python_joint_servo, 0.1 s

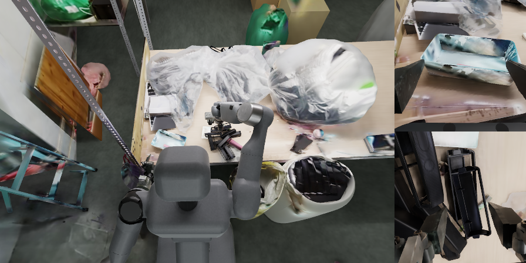R joints 55 76 -127 80 67 -23 -29, 603 -187 87, 24 -10 -96, 97 6 24, 50. L joints 113 -69 -34 -133 -16 3 -1, 362 219 135, 95 -16 -27, -16 -99 1, 88. Camera -177 -49 1339, 51 2 -86, 0 -100 -2
right.servo_j([0.967, 1.329, -2.212, 1.402, 1.164, -0.407, -0.499])
right.gripper.move(0.050)
left.servo_j([1.967, -1.201, -0.596, -2.321, -0.272, 0.053, -0.018])
left.gripper.move(0.088)

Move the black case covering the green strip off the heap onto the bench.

right.servo_j([0.959, 1.292, -2.216, 1.387, 1.091, -0.395, -0.523])
right.gripper.move(0.054)
